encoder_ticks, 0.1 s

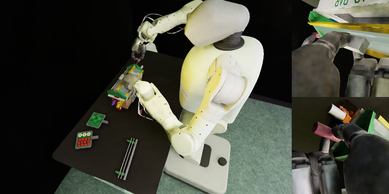R joints 103 -45 -17 86 -67 32 -25, 513 -178 190, -23 18 -96, -96 11 25, 13, tips -29 -86 195, -26 -104 195, -15 -76 100, 4 -80 92, 22 -87 79. L joints 22 -30 59 108 -128 13 -15, 481 27 183, 28 -65 -70, 95 7 31, 12, tips -29 94 190, -30 113 190, -12 79 98, 5 80 91, 24 86 80. Camera 148 690 863, 22 -61 -76, -94 -34 0
3218,1534,1855,3027,1286,2409,1767,13,-29,-86,195,-26,-104,195,-15,-76,100,4,-80,92,22,-87,79,2300,1706,2715,3274,595,2196,1878,12,-29,94,190,-30,113,190,-12,79,98,5,80,91,24,86,80

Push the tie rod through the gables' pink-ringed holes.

3217,1540,1857,3026,1291,2408,1761,0,-29,-86,195,-26,-104,196,-15,-76,100,4,-80,92,22,-87,79,2300,1706,2715,3274,595,2196,1878,0,-30,93,190,-30,113,190,-12,79,98,5,80,91,24,86,80
